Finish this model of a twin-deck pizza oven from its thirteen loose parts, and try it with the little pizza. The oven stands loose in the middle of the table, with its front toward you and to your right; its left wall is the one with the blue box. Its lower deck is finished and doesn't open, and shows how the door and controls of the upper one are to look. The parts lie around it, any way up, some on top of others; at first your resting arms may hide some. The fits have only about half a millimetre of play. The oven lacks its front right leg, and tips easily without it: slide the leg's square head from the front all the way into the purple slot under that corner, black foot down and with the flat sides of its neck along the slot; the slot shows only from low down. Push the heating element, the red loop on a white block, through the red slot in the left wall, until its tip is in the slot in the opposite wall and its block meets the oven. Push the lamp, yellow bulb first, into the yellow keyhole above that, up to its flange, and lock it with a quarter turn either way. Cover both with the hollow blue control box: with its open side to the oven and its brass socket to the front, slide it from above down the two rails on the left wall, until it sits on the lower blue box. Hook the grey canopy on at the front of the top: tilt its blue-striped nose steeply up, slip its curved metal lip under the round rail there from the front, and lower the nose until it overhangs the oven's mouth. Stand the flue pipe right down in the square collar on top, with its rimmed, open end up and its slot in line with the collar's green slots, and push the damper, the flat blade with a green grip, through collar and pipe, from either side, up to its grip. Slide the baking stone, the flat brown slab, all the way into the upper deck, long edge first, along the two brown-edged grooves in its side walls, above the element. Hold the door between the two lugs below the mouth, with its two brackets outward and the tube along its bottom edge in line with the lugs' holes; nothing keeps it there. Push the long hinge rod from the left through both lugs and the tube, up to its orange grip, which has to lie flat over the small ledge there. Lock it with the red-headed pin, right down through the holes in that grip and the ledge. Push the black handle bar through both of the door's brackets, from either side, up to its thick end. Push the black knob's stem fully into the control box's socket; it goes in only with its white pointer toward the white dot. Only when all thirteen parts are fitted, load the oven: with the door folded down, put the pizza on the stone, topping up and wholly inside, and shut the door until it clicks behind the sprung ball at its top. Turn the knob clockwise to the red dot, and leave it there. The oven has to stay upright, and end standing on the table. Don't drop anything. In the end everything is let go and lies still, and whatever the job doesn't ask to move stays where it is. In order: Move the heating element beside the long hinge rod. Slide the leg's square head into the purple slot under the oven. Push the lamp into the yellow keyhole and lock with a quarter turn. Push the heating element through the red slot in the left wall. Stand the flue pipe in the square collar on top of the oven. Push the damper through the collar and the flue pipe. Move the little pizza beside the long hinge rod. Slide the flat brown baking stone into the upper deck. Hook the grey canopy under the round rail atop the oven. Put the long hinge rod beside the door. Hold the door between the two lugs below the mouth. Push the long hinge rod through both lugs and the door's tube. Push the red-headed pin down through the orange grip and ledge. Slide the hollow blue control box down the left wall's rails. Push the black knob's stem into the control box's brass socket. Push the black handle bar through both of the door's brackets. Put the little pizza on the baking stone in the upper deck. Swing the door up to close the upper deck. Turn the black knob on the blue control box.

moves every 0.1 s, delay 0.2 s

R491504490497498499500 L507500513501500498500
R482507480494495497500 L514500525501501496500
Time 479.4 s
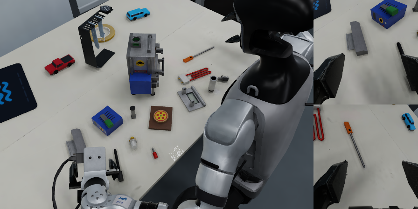C552 R565658458417555511486461591080e611631407 L459662332477550583597519515080e520637285

R475509473493493496500 L521500535502502494486
R474509472492493497500 L524498537503501493486
R480507479494496498500 L519499528502501494493
R480507478493496498488 L520498528502501494481
R478509475492495497488 L522498530502501493481
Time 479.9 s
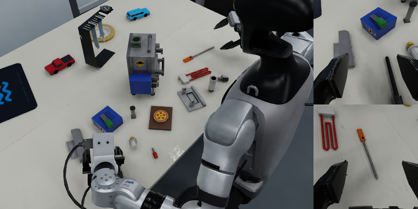C552 R557661449420560499477470592080e611631405 L466662344481550584598512515067e521638285

R476509473492494497494 L524495534503502493490
R475509472492494497492 L524496535503502493491
R474509471492494497492 L525497536503501493492
R475509472492494497495 L524497534502501494495
R475510471492494497491 L525497535501502495500
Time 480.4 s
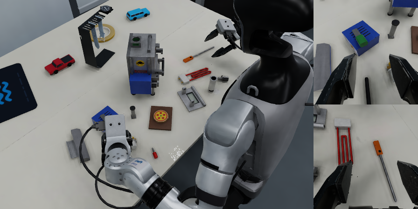C552 R548665438424564486467481593062e610633406 L474661357486549586599503514042e520640288

R476510472492494496492 L524498534501502496500
R478509474492494496500 L523499532501501496500
R485507482494496497500 L517500522500501497500
R488507484495497498500 L511500512
R488506485496497498500 L506500505
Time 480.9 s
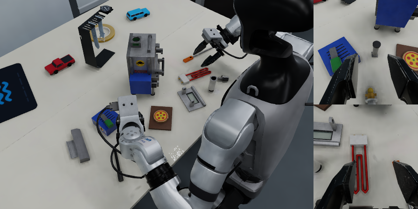C552 R538668427429565473459493591054e605635408 L482660371489549587599498513041e517644293

R487504486497497499500 L504499504
R489503488498497499500 L504498504
R491503490498498499500 L504498504
R492502492498498499500 L504498504
R492502493 L503498503
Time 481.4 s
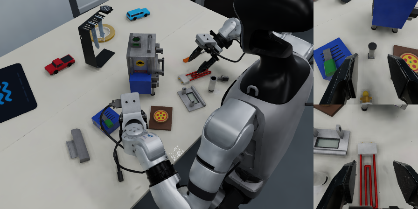C552 R535670422432565467455499590054e602636408 L482660371490550586599497513041e517644294

R492502493499498500500 L502499502
R492502493499498500500
R493500494
R496500497
R497499498
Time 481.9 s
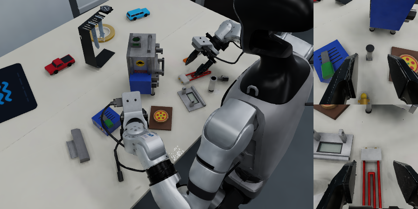C552 R532671419434565464454502589054e600637409 L483660372491549587599497512041e517644294

R497499499
R497499499
R497499499
R497499499
R498499499
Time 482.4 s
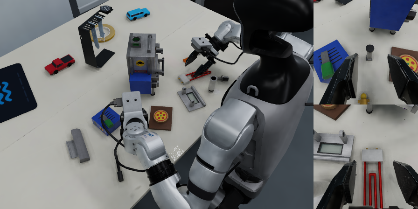C552 R532671419434565464454502589054e600637409 L483660372491549587599497512041e517644294

hold
hold
hold
R496505498
R492511495499500499500
R489515494
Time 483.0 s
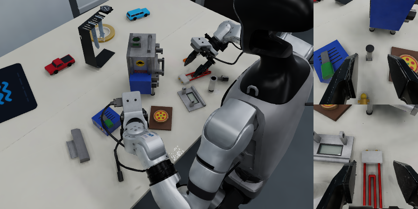C552 R531671419433565464453502588054e599638409 L483660372491549587599497512041e517645295

R490517494
R492516495
R492514496
R494511497
R495509497
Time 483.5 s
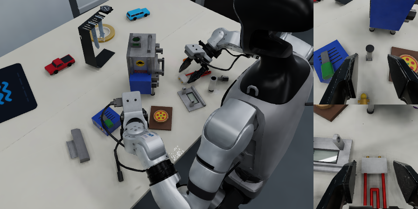C552 R527677416434565463453503588054e596641408 L483660372491549587599497512041e517645295

R498505498
R498503499
hold
hold
hold
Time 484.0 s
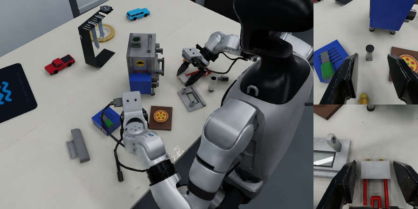C552 R525680415434566463454503589054e594642407 L483660372491549587599497512041e517645295

hold
hold
R500500500500499500460
R500500500500499500460
R500500500500500500460
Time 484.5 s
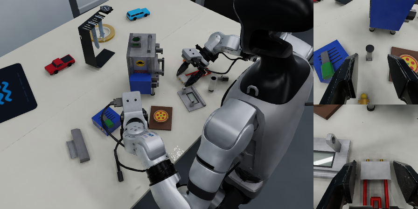C552 R525680415434566463453503588040e594642407 L483660372491549587599497512041e517645295

R501500500500500500461
R501500500500500500461
R501497500
R501494500
R501485500
R500478500
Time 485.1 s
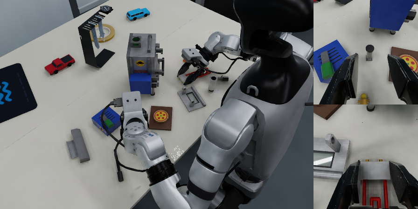C552 R525679415434566463453502588040e594641408 L483660372491549587599497512041e517645295

R499482500
R499490500
R499495500
R499496501
R499497501
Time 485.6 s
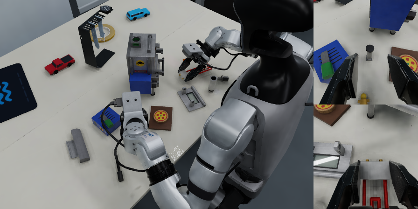C552 R525674415435566463453502588040e595640409 L483660372491549587599497512041e517645295

R500497501
R500498501
hold
hold
hold
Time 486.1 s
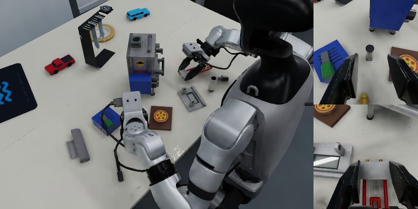C552 R525674415434566463453502588040e596639409 L483660372491549587599497512041e517645295

R511500508
R522501515
R530501522500501500490
R531501524499502500490
R529499526499503501490
R525499525499503501490
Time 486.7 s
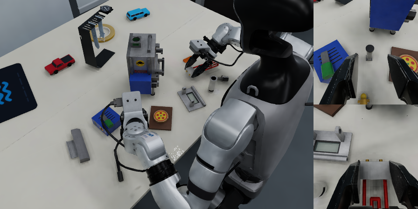C552 R534674421435566463454503589040e599638409 L483660372491549587599497512041e517645295

R521499521
R518500517499502500490
R512500511
R510503509500503500490
R509504508501504500490
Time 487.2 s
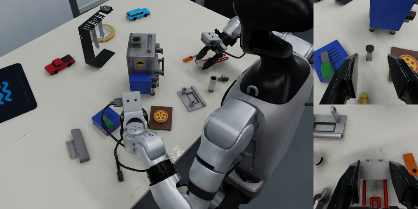C552 R543674430433565464456504590040e602635409 L483660372491549587599497512041e517645295

R509505508501504500490
R508506508501504499490
R508505508501503499490e503495502
R508506507501503499490e504495502
R508507505
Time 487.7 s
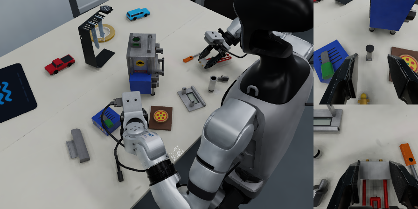C552 R545675433432566468460503592040e603635409 L483660372491549587599497512041e517645295

R506506503500503500490
R506504503
R503502502
R501500502
R502500502
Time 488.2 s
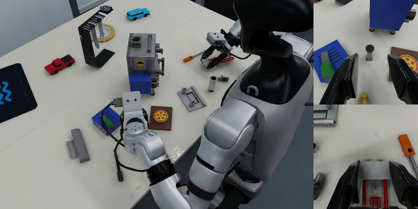C552 R547677434431566470462503593040e604634409 L483660372491549587599497512041e517645295

R502500502
R501501501
R501501501
hold
hold
hold
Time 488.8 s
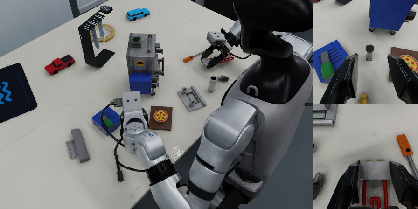C552 R547677434431566471463503593040e604634409 L483660372491549587599497512041e517645295

hold
R501503500
R501506500
R500507499
R499507498
R499506499
R499505499
R499505499
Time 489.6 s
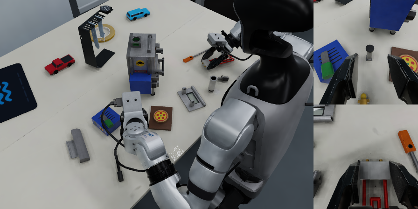C552 R548679434431566471464503593040e603635409 L483660372491549587599497512041e517645295

R498505499
R498506499
R499505499
R500500500500500500490
R500500500
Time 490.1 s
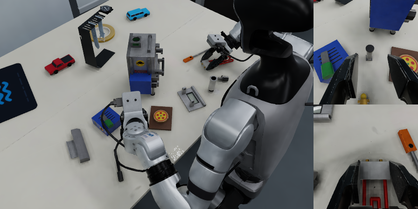C552 R547680435430565471463502593040e603635409 L483660372491549587599497512041e517645295

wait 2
L498505506
L497509512501499500500
L495514515
L495516515
L495515514
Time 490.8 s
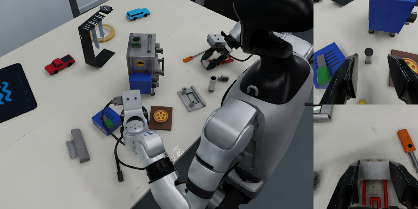C552 R547680435430565471464502593040e602635409 L483662376491548588599496513041e516646297

L496513512
L497510509
L498508506
L498505504500499501494
L498503502500499501494
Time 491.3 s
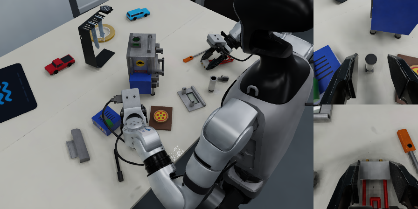C552 R547680435430566471463502593040e602635409 L482667381491548587599496513041e515648301

L499500501500500501491
L499500501500500501493
hold
hold
hold
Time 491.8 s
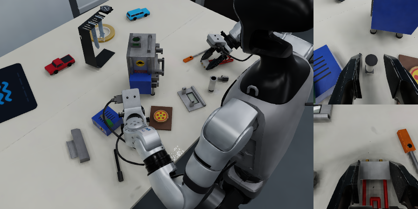C552 R547680435430566471463502593040e602635409 L482667381490548587599496513029e515648302

hold
L499500500500500500471
L500500500500500500471
L500500500500500500484
L500500500500500500484
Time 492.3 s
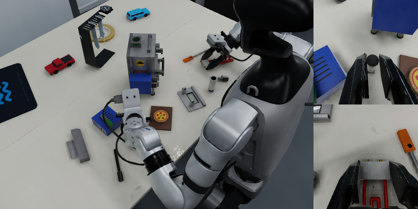C552 R547680435430566471463502593040e602635409 L481667381490548587599497514017e515648302

L500500500500500500484
L500497500
L500494500
L500485500
L500477500
L501481500
L501491499
L500497499
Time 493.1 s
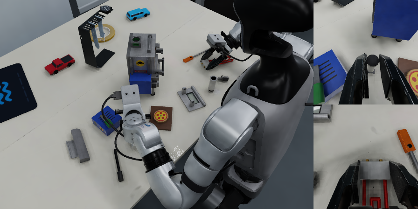C552 R547680435430566471463502593040e602635409 L481662381489548587599497514017e514648303

L500497500
L501497500
L501498500
L500498500
hold
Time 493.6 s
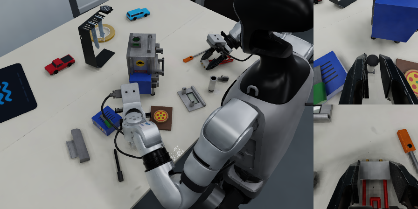C552 R547680435430566471463502593040e602635409 L481662381489548587599497514017e513647303

hold
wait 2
R500500500500500500524
R500500500500500500524
R500500500500500500520
hold
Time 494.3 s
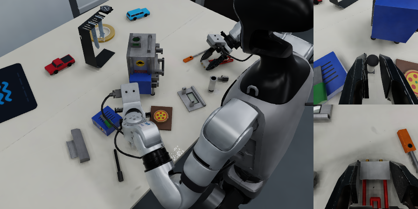C552 R547680435430566471464502593060e602635409 L481661381489548587599497514017e513647303

hold
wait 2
R502497501 L505494501501502505490
R504494502 L510488502503503510490
R508488504 L514486502505505514490
R510483505 L514488501505505516490
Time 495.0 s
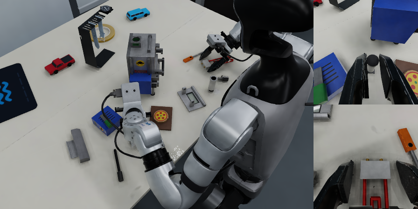C552 R548680435431566471464502593063e603635409 L483659381489546588599501512017e514647301

R514478506 L514489500506506519490
R516475506 L514489500506507520490
R511471496498500502500 L515490500507507521490
R505469485496501503500 L515490500507507521490
R496466475491502504500 L515491500507507520490
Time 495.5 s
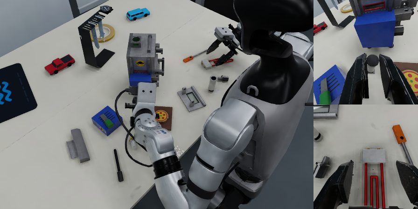C552 R556672437432567471464503593063e608630409 L489654381486535593597526505017e518646296

R489464473488503505500e516478497 L515492500507507520490
R488472480490503504500e510482500 L511495500505505514490
R485475479486503504500 L511498499504505514490
R480475476482504504500 L512497498505506516490
R486481482486503502500 L510500498504504512490
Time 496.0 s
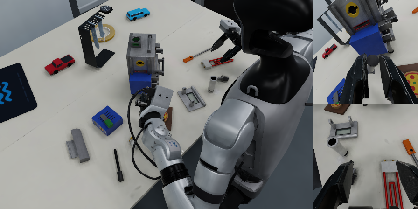C552 R554660427429560463467517593063e614623408 L495650381487523596587549500017e522645291

R485483482486502502491 L511499499504505513490
R481483481483502502491 L512499499505505515490
R477482477479501501489 L515499498506507518490
R478485475477500499493 L516500498506507519490
R479487476476499498490 L517500499506507519490
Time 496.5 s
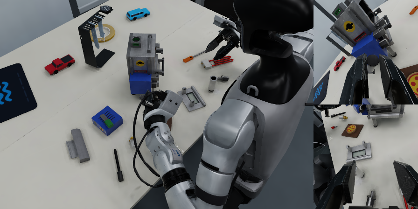C552 R545652418426547452468538587052e612622410 L500648380490512599573569499017e523644290

R479488477476499498493 L518501499506507519490
R480490479476498498490 L517501499506507519490
R481491481476498497493 L517501500506507519490
R481492483477497497490 L517501501506507519490
R482493485477496496493 L518501502506507519490
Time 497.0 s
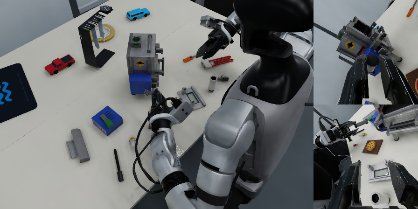C552 R535646408429530436467565568036e603625414 L507647379499500600548587501017e523644290

R484495487477495495500 L518501502506507519490
R486496489477494495500 L517501503506507518490
R491503498478493495500 L517501504506507518490
R495510505479493495500 L517502505506507518490
R499511507487496495500 L517502506506506518490
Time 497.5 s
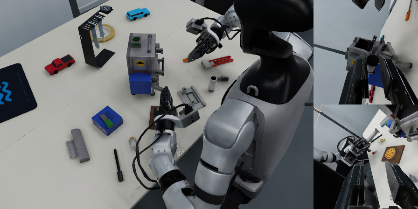C552 R528643403437510423466585540030e592628417 L515646380511492599520598506017e522645292

R501507504495498497500 L517502507506506519490
L517502509506506519490
R499498500 L518502511506507519490
R498497500 L519503516507507518490
R498497500e500493503 L519503518506507517490
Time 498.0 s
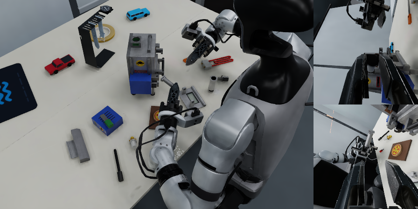C552 R528647404440505420470591529030e586629418 L522646384524488596491598515017e520647296

R498498500e500492503 L513504513504504511490
L510504512502502507490
L509503514502501505490
L509501515502502505490
L507503512501501504490
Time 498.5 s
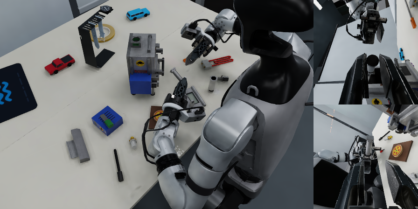C552 R528646404440505420469591529030e586627418 L528647390534487593474594523017e519650302

L506502510501501502490
L506502509501501502490
L506501509501501502490
L506501509501501502490
L505500509502501502490
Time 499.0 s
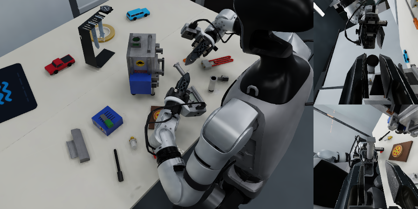C552 R528646404440505420469591529030e586627418 L530648394536488592469592524017e518652307

L504501506
Re501495502 L503500503
Re501495502 L503499501
L503498501
L503498501
